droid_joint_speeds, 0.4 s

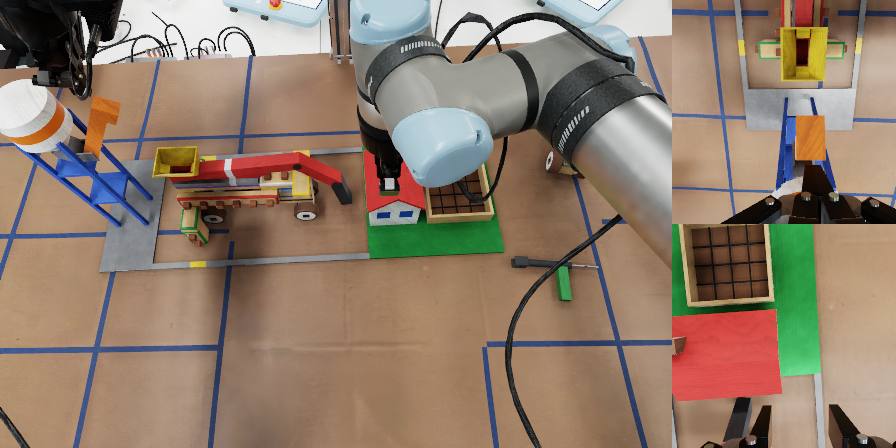R joints 108 -73 86 -102 -93 109, 535 -71 229, -1 -5 -100, -100 3 1, 39. L joints -85 -104 -69 -96 102 93, 605 352 382, 0 20 -98, -100 -2 0, 0. Camera 192 -19 828, 41 5 -91, 0 -100 -5

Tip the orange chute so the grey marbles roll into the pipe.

[-0.05, -0.07, 0.08, 0.01, -0.08, -0.05, 0.55, 0.00, 0.00, 0.00, 0.00, 0.00, 0.00, 1.00]
